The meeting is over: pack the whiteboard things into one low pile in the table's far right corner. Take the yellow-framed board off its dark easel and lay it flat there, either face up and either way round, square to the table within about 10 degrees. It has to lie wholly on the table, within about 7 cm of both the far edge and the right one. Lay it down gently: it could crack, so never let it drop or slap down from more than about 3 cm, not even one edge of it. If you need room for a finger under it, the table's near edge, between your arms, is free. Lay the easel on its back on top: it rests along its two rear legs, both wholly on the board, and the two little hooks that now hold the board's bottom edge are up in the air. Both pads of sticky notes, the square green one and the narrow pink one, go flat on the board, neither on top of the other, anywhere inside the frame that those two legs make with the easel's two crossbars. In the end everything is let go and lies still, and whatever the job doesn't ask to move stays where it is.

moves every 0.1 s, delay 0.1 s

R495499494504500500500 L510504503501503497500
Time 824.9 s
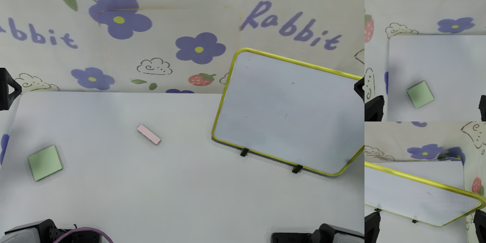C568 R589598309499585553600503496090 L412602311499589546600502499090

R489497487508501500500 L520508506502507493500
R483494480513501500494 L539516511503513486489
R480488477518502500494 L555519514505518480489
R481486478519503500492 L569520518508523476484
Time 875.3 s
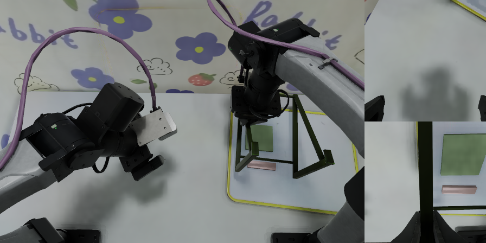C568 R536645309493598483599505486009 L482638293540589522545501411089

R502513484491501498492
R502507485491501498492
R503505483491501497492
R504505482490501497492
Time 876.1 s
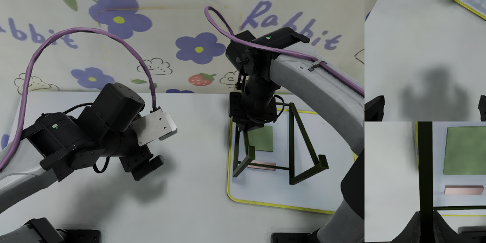C568 R536649306493597477599503485009 L482639293540589521545501411089

R502499494
R501499497
hold
hold
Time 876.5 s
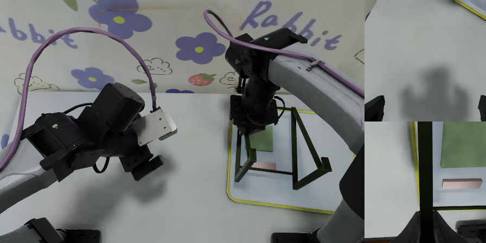C568 R537649305494596474599502485009 L482639293540589521545501411089

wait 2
R500505498
R501510496500500499492
R500513495
R499512499501500500492
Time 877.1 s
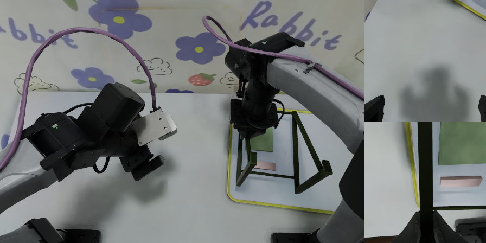C568 R538652302496596471599499485009 L482639293540589521545501411089

R498507503
R498502506503500502492
R497507506503500502492
R498512506503500501492
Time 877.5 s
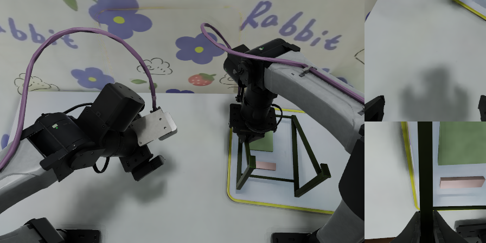C568 R537653301496596471599499485009 L482639293540589521545501411089

R498513505
R497512507503500501492
R497512507503500501492
R497512507
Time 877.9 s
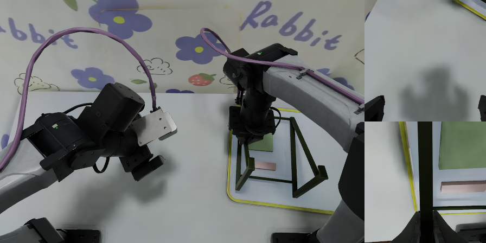C568 R537657301496596471599499485009 L482639293540589521545501411089

R498510506
R498510506
R498510506
R498510506
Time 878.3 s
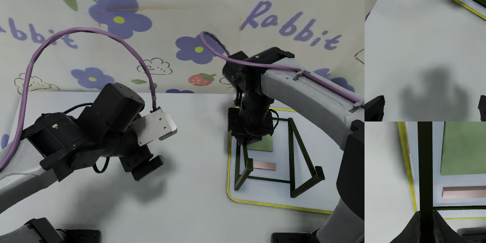C568 R537659301496596471599500485009 L482639293540589521545501411089

R498508506
R498508506
R498508506
R499508506
R499507506502500501534
R499507506502500501534
R499503505502500501525
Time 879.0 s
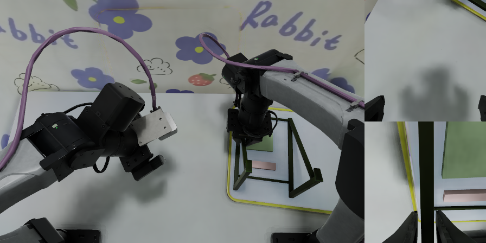C568 R537662302496596472599500485042 L482638293540589522545501411089

R500496503
R501493500
R501493499
R501493499
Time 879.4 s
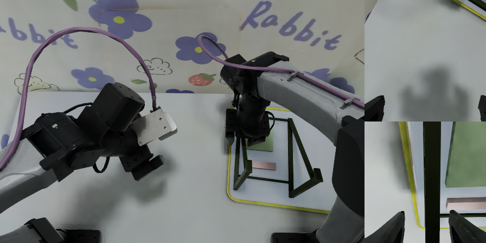C568 R537663303495596472599500485042 L482638293540589522545501411089

R500493499
R500493499
R500494499
R500495500
R500497501
hold
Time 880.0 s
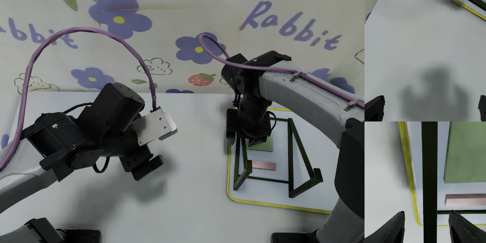C568 R537661302495596473599500485042 L482638293540589522545501411089

hold
hold
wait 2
R500489504
R500478507
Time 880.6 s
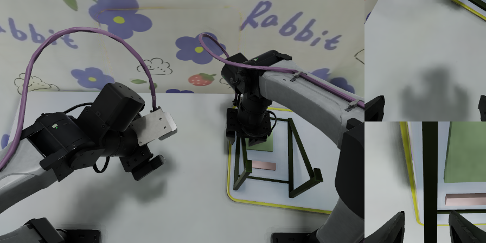C568 R537661302495596473599501485042 L482638293540589522545501411089

R501463510
R505456508500499499500
R510455500507498498525
R513457491513497496525
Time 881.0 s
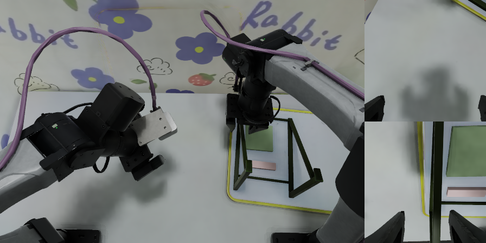C568 R535647308493597479599504486054 L482638293540589522545501411089

R516454486521496496536
R515452488527496495523
R514452490530496495512
R514452496533497495500
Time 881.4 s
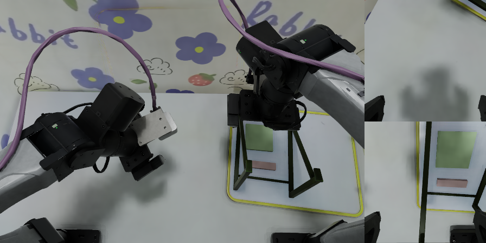C568 R539628303494600505600506493089 L482638293540589522545501411089

R512463502528499495500
R510472506524500496500
R506489509514502496500
R502500510508502497500
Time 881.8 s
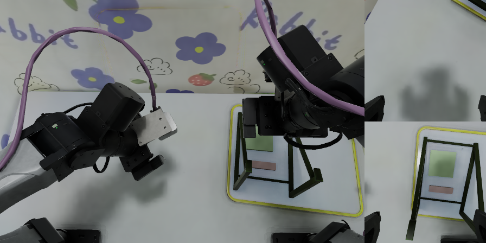C568 R543615300496596529600505499089 L482638293540589522545501411089

R499505511504502498500
R498506510503502499500
R497506509503502499500
R497506509503502500500
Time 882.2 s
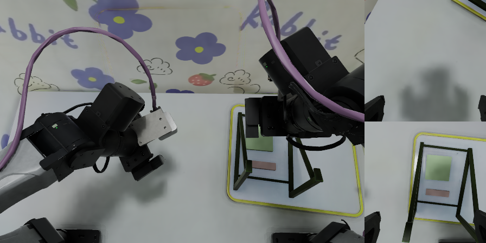C568 R544615301498595531600503498089 L482638293540589522545501411089

R497505507
R497503506
R498501504
R499501502
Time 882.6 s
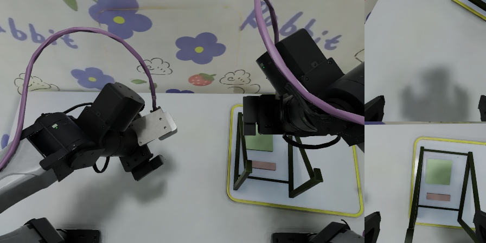C568 R543616302498594534600503497089 L482638293540589522545501411089

hold
hold
hold
hold
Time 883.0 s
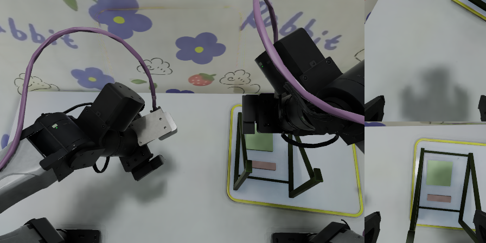C568 R543616303498594533600503496089 L482638293540589522545501411089

hold
hold
hold
hold
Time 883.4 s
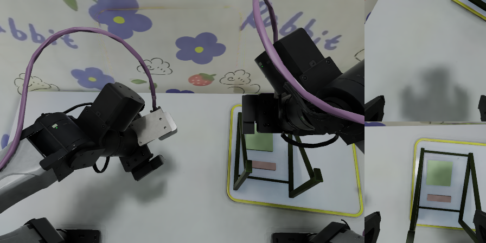C568 R543616303498594533600503496089 L482638293540589522545501411089

hold
hold
hold
hold
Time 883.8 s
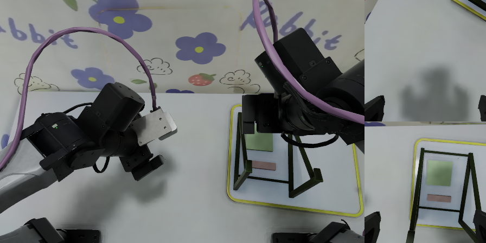C568 R543616303498594533600503496089 L482638293540589522545501411089

hold
hold
hold
hold
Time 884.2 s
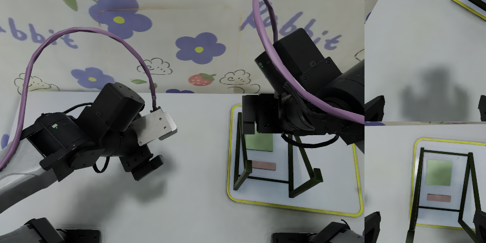C568 R543616303498594533600503496089 L482638293540589522545501411089

done
